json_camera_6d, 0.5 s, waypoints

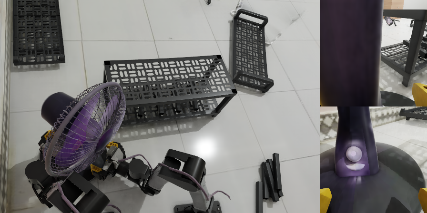R -239 199 1049, -89 -41 20, 45 -71 55, 94. L -340 112 955, 31 -77 55, 92 38 1, 82. Camera 1093, 23 -49 -84
{"right": {"position": [-0.239, 0.199, 1.049], "rotation": [0.086, -0.576, -0.813, 0.451, -0.705, 0.547], "gripper": 0.094}, "left": {"position": [-0.340, 0.112, 0.955], "rotation": [0.220, -0.509, -0.832, 0.924, 0.383, 0.010], "gripper": 0.082}}

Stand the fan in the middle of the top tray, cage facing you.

{"right": {"position": [-0.264, 0.204, 1.031], "rotation": [0.118, -0.544, -0.831, 0.392, -0.743, 0.542], "gripper": 0.094}, "left": {"position": [-0.340, 0.112, 0.956], "rotation": [0.238, -0.503, -0.831, 0.927, 0.373, 0.040], "gripper": 0.041}}
